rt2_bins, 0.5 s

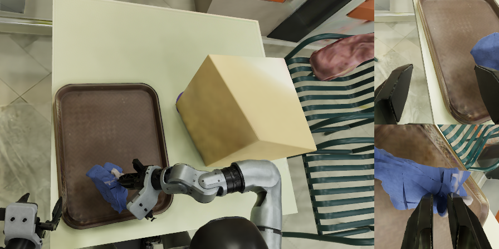R 205 106 152, 5 63 -78, 56 63 54, 11. L 171 278 151, 80 -25 -55, -18 -97 18, 64. Camera 136 212 870, 28 -36 -89, -6 -93 35

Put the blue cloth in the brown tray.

0 135 144 123 100 114 153 255 134 125 111 113 130 143 82
